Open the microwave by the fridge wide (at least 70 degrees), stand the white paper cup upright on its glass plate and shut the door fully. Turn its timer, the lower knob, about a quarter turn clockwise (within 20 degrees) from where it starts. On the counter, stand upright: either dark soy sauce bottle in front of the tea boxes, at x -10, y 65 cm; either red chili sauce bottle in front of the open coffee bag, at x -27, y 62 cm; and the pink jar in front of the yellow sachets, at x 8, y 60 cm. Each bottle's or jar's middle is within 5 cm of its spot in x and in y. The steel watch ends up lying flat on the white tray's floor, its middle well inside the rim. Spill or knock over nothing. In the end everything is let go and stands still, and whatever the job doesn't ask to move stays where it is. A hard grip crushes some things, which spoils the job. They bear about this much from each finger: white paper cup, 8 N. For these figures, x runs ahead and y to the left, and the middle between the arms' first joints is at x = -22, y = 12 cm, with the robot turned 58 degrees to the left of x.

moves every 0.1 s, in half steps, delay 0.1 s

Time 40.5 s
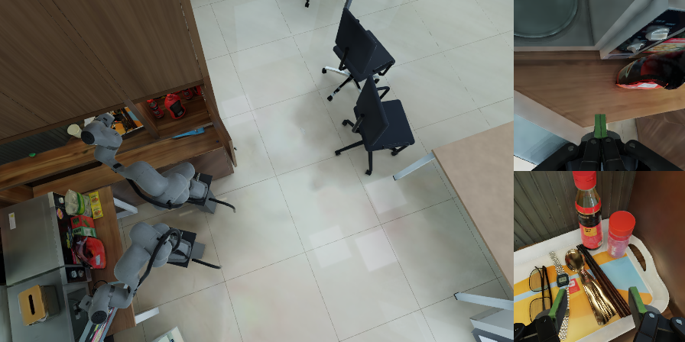C573 R286883456494567574600500509073e380876336 L262964200450584520477465591000e366866273

L562506478489536504500
L564504469487538504500
L566504462485544505500
L551504469489536506500
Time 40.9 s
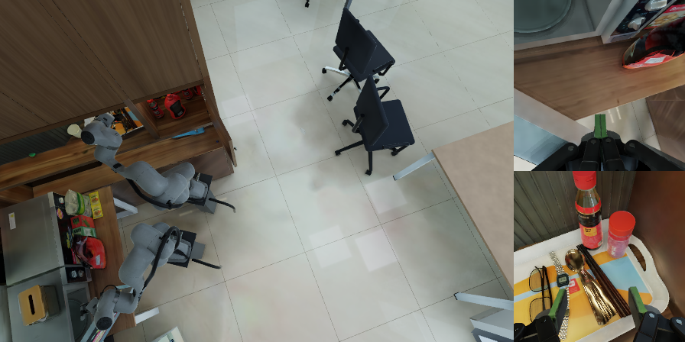C573 R286883456494567574600500509073e380876336 L273965195454586523497473596000e368867272

L554502458487540506500
L555504449487544504500
L542504459489536504500
L542504449487540504500
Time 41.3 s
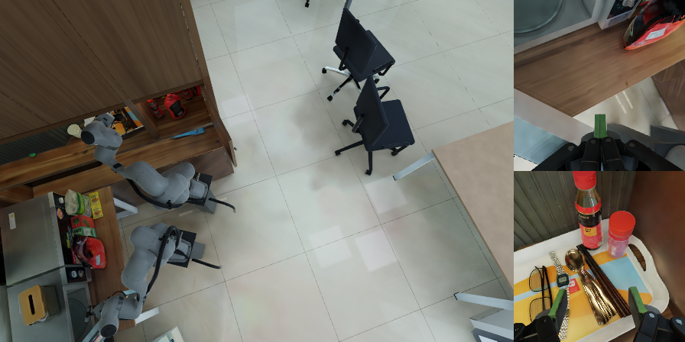C573 R286883456494567574600500509073e380876336 L283965188456586525514479597000e367867270

L543504444487546504500
L546504433485554505500
L546504422483556505500
L542504415482558504500
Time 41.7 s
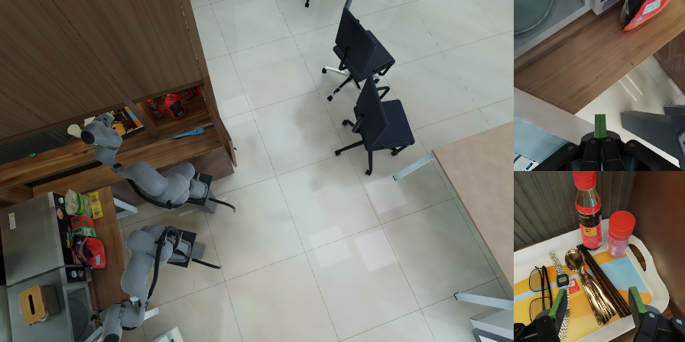C573 R286883456494567574600500509073e380876336 L290965180459587527535487593000e363866265

L539506412482558504500
L529506415484556503500
L522506417484554503500
L511504429489544504500
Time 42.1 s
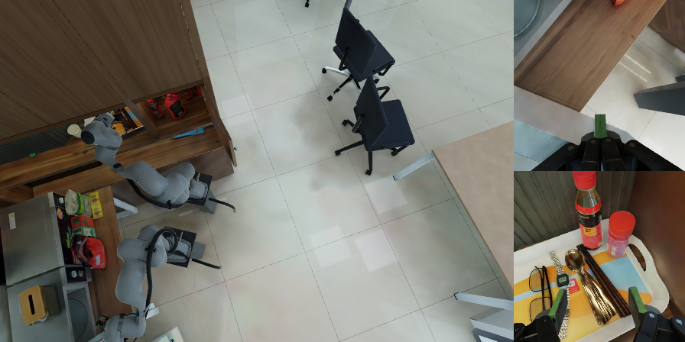C573 R286883456494567574600500509073e380876336 L298965168466589529557495582000e354865258

L503504442491536505500
L495500459493526504500
L491496473496520506500
L486484490497514505500
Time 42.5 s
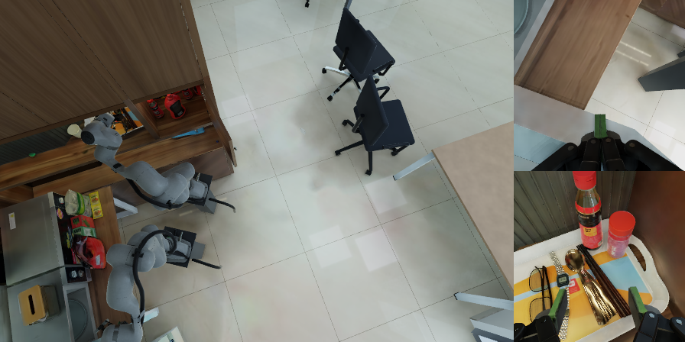C573 R286883456494567574600500509073e380876336 L300965162471591530568498573000e344865253

L484474501498508507500
L480454515500506506500
L477438526500504506500
L460416553500504506500
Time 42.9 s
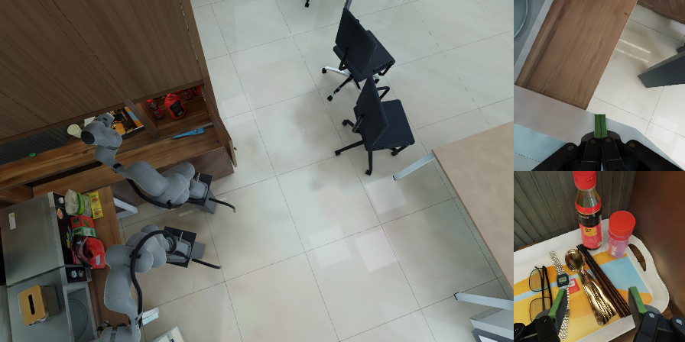C573 R286883456494567574600500509073e380876336 L299962161472591531570498571000e345865253

L443398577501502508500
L427390599501502508540
L420388612501502510540
L419396621501502510540
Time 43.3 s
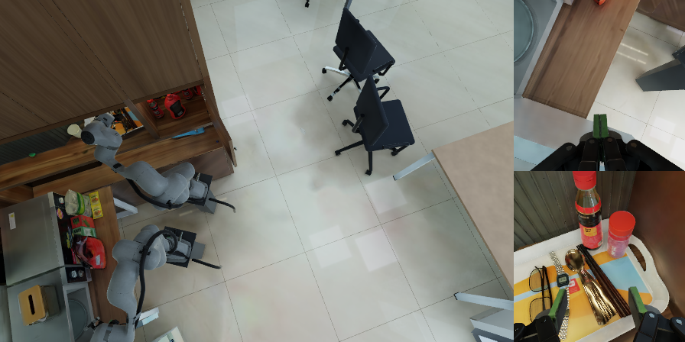C573 R286883456494567574600500509073e380876336 L290947171472591531571498571012e354865258

L420404624501500508540
L423410626501500508540
L423414626502500506540
L450444592502502506540
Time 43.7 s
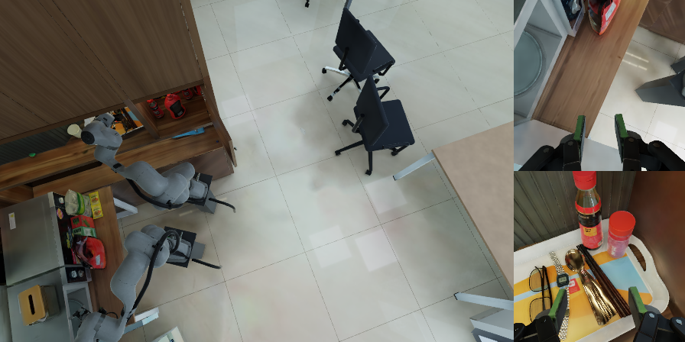C573 R286883456494567574600500509073e380876336 L278932187470590531570499571047e363866265

L473472559502502506540
L491494532502500506535
L498504520504500505526
L497504518503502503517
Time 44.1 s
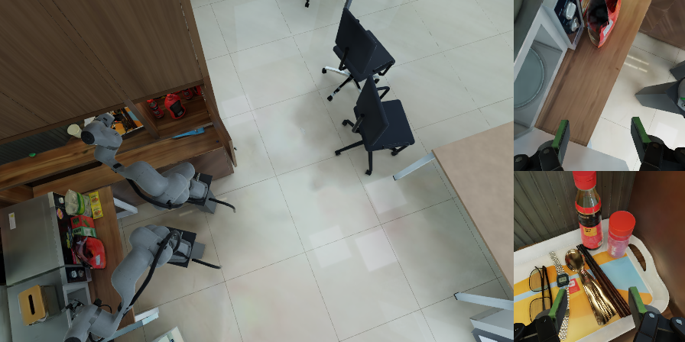C573 R286883456494567574600500509073e380876336 L275928192469590531570499571082e366867267

L497504516501502504509
L496502514
L495500510
L494498506
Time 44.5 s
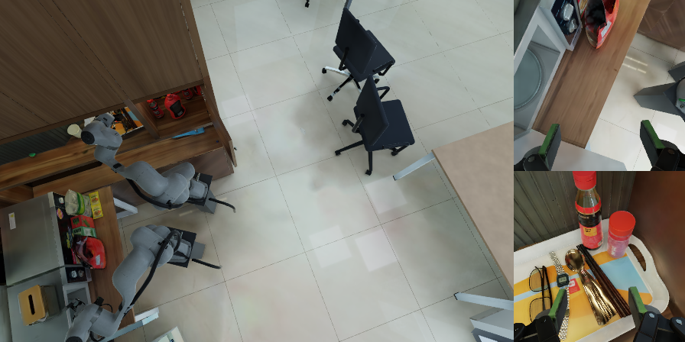C573 R286883456494567574600500509073e380876336 L275929194469590532571499571091e368867268

L492498502
L491500499
L492500496
L494502496
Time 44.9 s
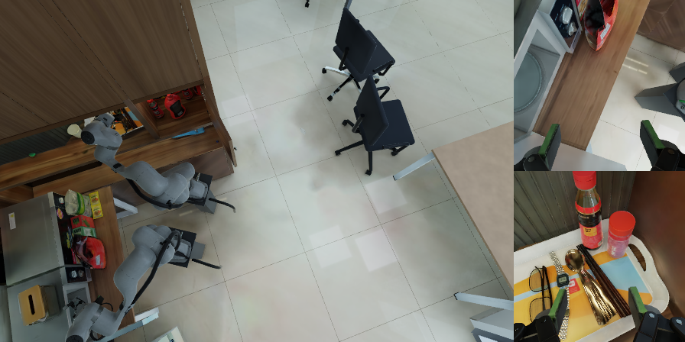C573 R286883456494567574600500509073e380876336 L275928195468589532571500570091e369867268

L497502497
L499502496
hold
hold
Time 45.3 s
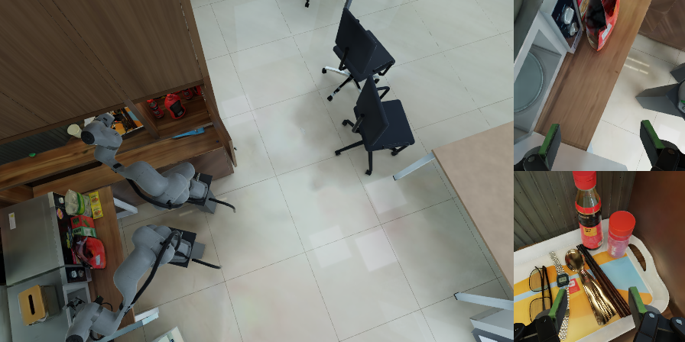C573 R286883456494567574600500509073e380876336 L274928194468589532571500570091e368867267

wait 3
L485496505501502502500e492498496
L445488526502508506500e484496490
L388476563504516511500e470492484
L326464613505526517500e449486479
L275452669509536522500e427482475
L328464633507528515500e435484481
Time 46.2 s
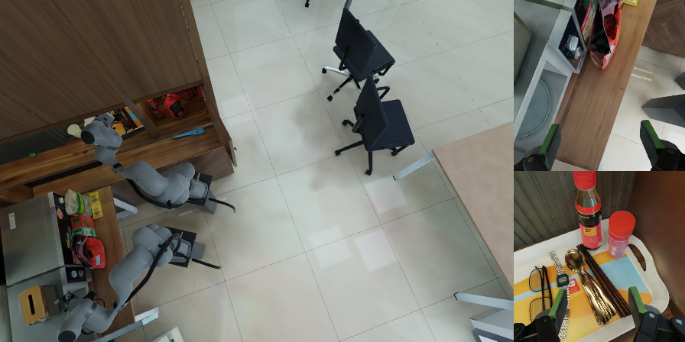C573 R286883456494567574600500509073e380876336 L254924209463585539578506562091e365867265

L314460673509534516500e423484483
L303452731517540520500e412484488
L348458687514532517500e431488493
L340456755518540517500e416488500
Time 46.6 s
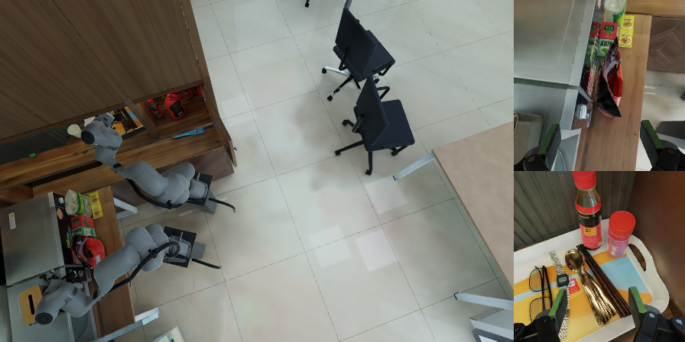C573 R286883456494567574600500509073e380876336 L225918241464578552587509548091e356865263

L350452819527544519500e407490511
L390460754522534516500e426494513
L407462811525540513500e417494522
L445476701518526509500e440498517
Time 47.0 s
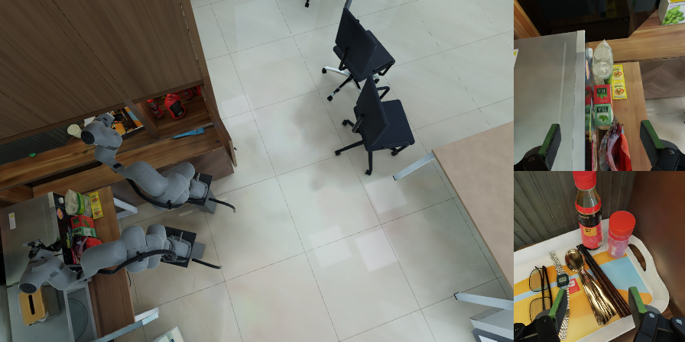C573 R286883456494567574600500509073e380876336 L208912285470567567594511531091e346863264

L462466773528534508500e433500528
L491464837535538505500e429502540
L498470769527532504500e441502533
L527478800528534502500e438504543
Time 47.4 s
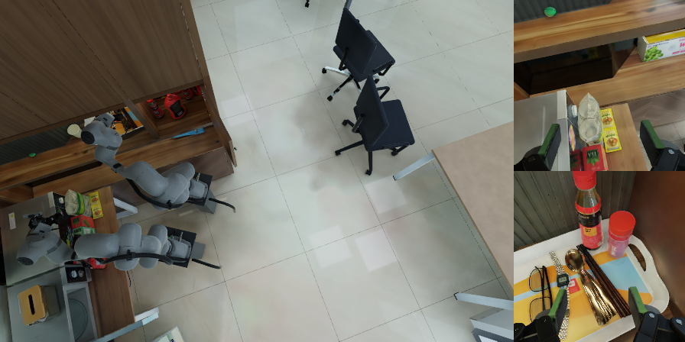C573 R286883456494567574600500509073e380876336 L207907331482555582598509516091e338863268

L556476799530532497500e441506551
L543478719524524496500e456506539
L563482721523524495500e457508543
L568484699525522492500e461508542
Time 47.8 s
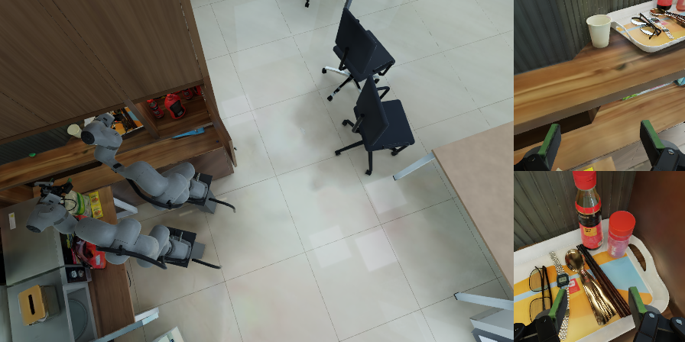C573 R286883456494567574600500509073e380876336 L217904371497544590600504502091e332864274

L571482683525520492500e467508540
L555488640517514495500e472508532
L523492579510508499500e480506521
L497492530507502502500
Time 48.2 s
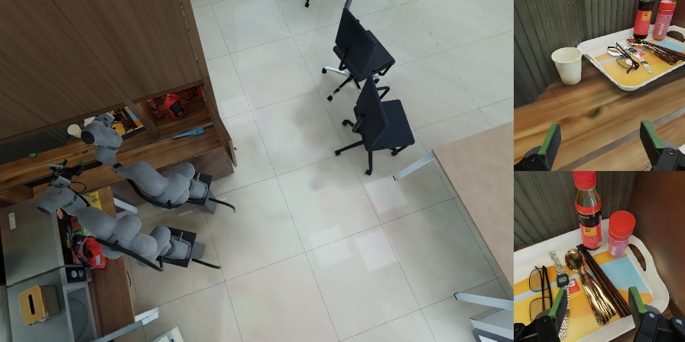C573 R286883456494567574600500509073e380876336 L229903395507536593600498493091e329864278

L482492504
L480492498
L483494499
L485494500
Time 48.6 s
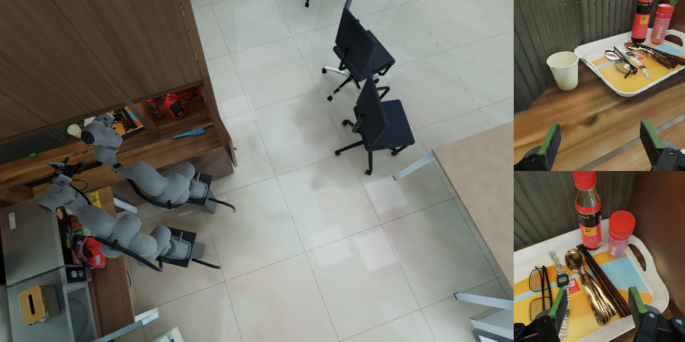C573 R286883456494567574600500509073e380876336 L229903396507535594600498493091e329865279

L487496500
L489498499
L494500500
hold
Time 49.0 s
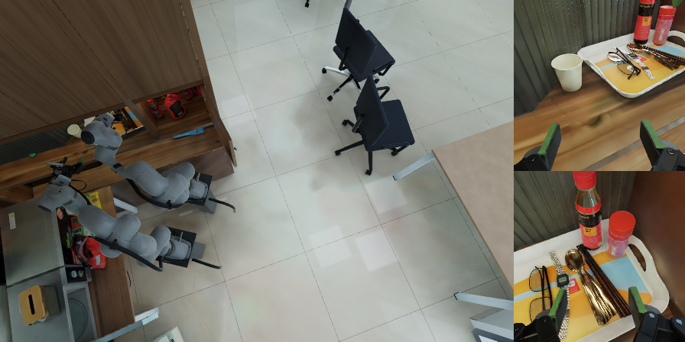C573 R286883456494567574600500509073e380876336 L227902395506534594600500494091e328865279

hold
L505500503
L504500501
hold
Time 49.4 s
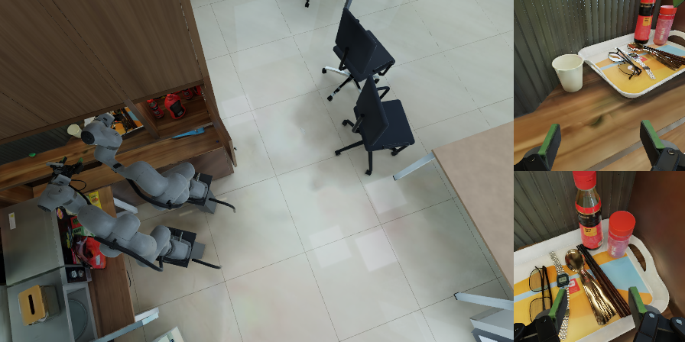C573 R286883456494567574600500509073e380876336 L227902396506534594600500493091e328865280

hold
hold
L495504518506490500483
L491506538513478500483
L487514559519468500486
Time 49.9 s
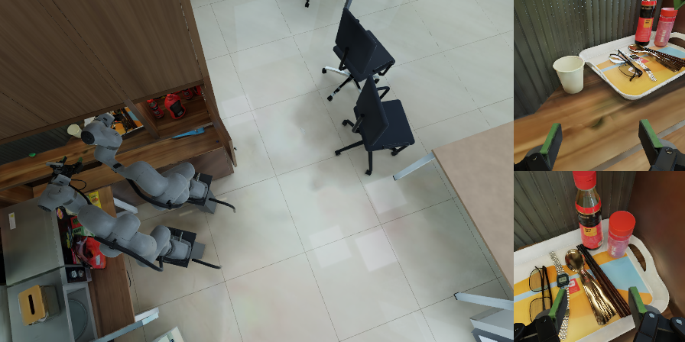C573 R286883456494567574600500509073e380876336 L225901398503530595600500497079e328865280

L490524568520462502495
L489530577520462502500
L488532573516466503500
L488528561511472503500
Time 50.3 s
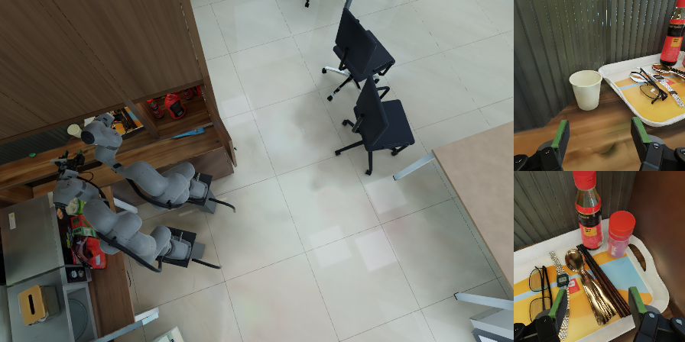C573 R286883456494567574600500509073e380876336 L223903409484518597599500516074e327865283

L483522552507480502500
L479514547505486503500
L477508541503490503500
L481508538501492502500
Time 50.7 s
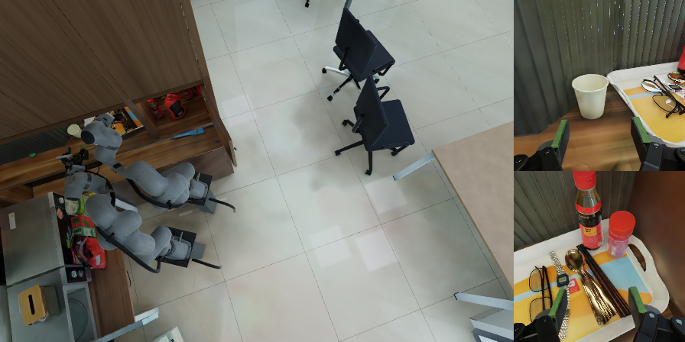C573 R286883456494567574600500509073e380876336 L222906416477514596597499523074e325867287

L484506535501492502500
L487506531501492502500
L490504528501494502500
L491506526499494503500
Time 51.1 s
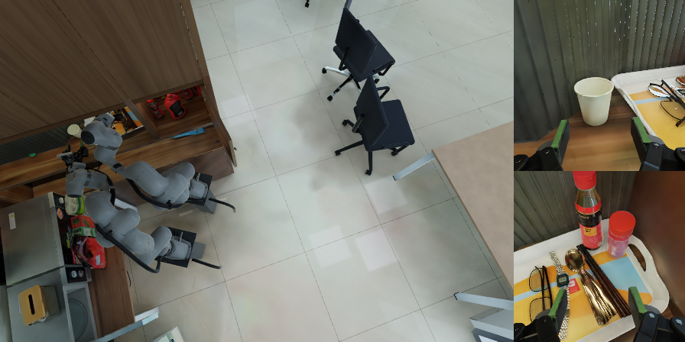C573 R286883456494567574600500509073e380876336 L220907420475512596597499526074e322868289

L491506524499494503500
L492504521499494503500
L495504516
L495502512
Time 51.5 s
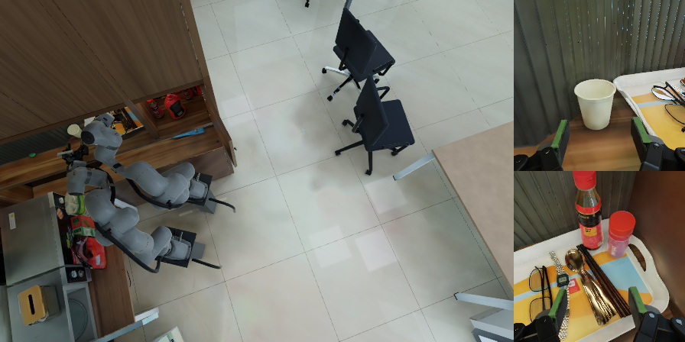C573 R286883456494567574600500509073e380876336 L219907422473512596596499527074e321869291

L497502509
L498500507
L500502506
L500502506
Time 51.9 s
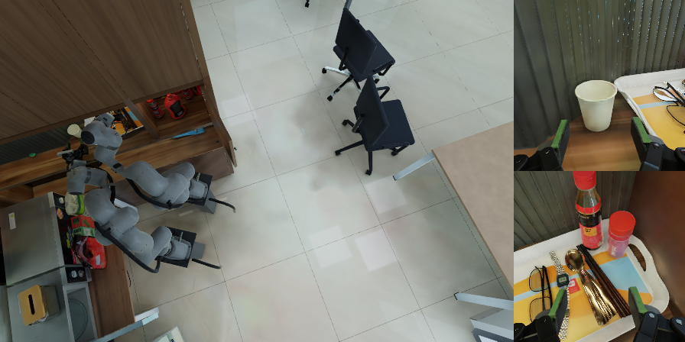C573 R286883456494567574600500509073e380876336 L219907423473512596596500527074e320869291

L501502504
hold
hold
L495500497
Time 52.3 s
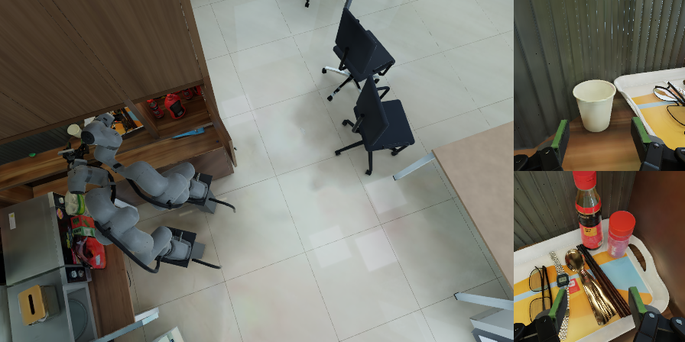C573 R286883456494567574600500509073e380876336 L220908424472512595596500528074e320869292

L497500497
hold
hold
hold
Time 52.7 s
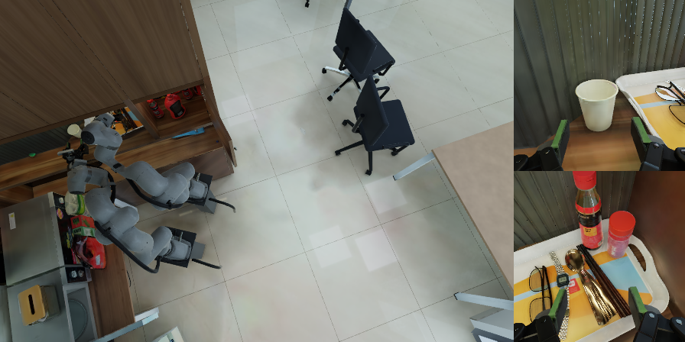C573 R286883456494567574600500509073e380876336 L219908423472512595596500529074e319870293

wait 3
L492506521
L485514545
L477520564
L470526577
L465528581
L461526582
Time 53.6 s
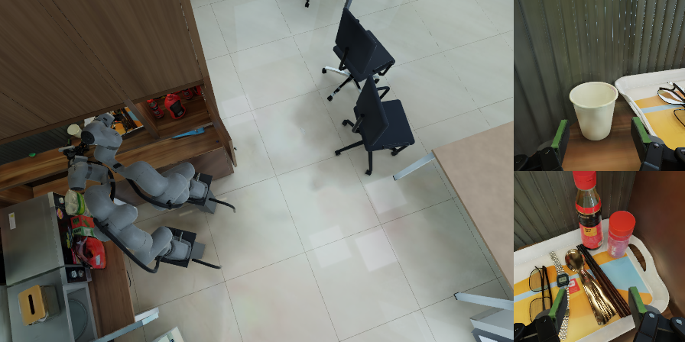C573 R286883456494567574600500509073e380876336 L217911432473513595596500528074e315873298

L462522573
L466516563
L470512552
L474508544
